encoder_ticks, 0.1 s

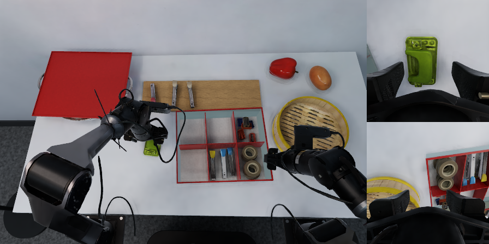R joints 23 61 -36 0 50 27, 197 -215 130, 30 12 -95, 6 99 14, 69. L joints -23 99 -58 -1 51 -15, 281 180 52, 0 2 -100, 11 99 2, 72. Camera 10 15 854, 38 6 -92, 2 -100 -5
2308,2738,1644,2047,2622,2356,69,1789,3178,1391,2037,2629,1878,72

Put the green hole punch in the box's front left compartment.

2116,2467,1816,2039,2475,2242,80,1781,3197,1358,2031,2645,1874,71
